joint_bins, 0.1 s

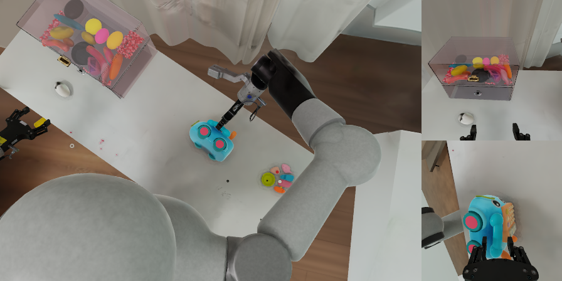R joints 83 34 -119 -67 66 49 65, 340 -142 132, -49 42 -76, 63 -44 -64, 40. L joints 52 26 -56 -119 -25 25 -58, 265 427 256, 75 -32 -57, -40 -92 0, 69. Camera 167 -120 1123, 11 1 -99, 12 -99 0

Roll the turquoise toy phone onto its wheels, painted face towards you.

127 128 128 127 129 128 126 149 128 128 128 128 128 128 128 255
